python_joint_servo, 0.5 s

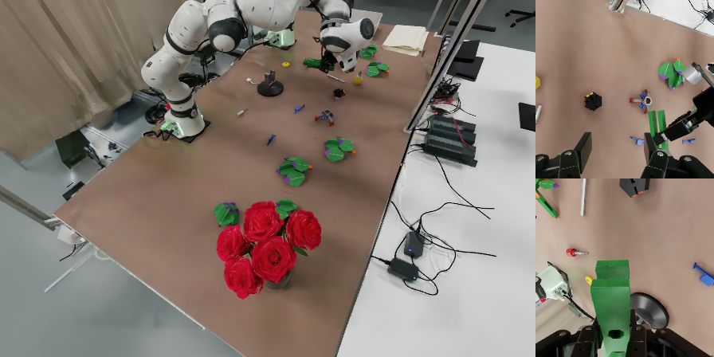R joints 10 44 29 -73 23 97 11, 486 -45 239, -56 42 -71, 13 -80 -58, 29. L joints -15 -5 -21 -117 -18 139 -29, 518 134 396, 28 -41 -87, 3 -90 43, 58. Camera 859 -1159 866, -32 51 -80, 86 50 -3
right.servo_j([0.170, 0.771, 0.512, -1.269, 0.395, 1.694, 0.185])
right.gripper.move(0.029)
left.servo_j([-0.255, -0.087, -0.365, -2.038, -0.313, 2.419, -0.510])
left.gripper.move(0.058)

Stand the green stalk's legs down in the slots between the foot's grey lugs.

right.servo_j([0.135, 0.800, 0.613, -1.165, 0.558, 1.676, 0.139])
right.gripper.move(0.000)
left.servo_j([-0.357, -0.171, -0.464, -2.232, -0.486, 2.713, -0.647])
